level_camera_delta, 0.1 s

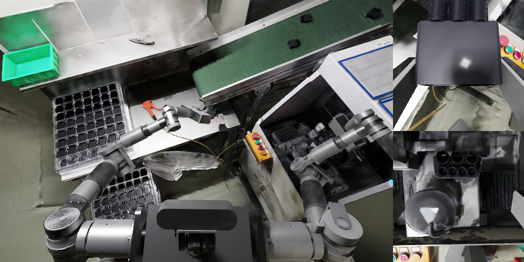R 668 970 412, 23 97 7, 34 -1 -94, 74. L 49 1005 586, 63 71 33, 70 -32 -64, 49. Camera 1275, -2 90 44, 100 2 0

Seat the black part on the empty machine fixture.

R500500500500500500501 L508443467505520491458
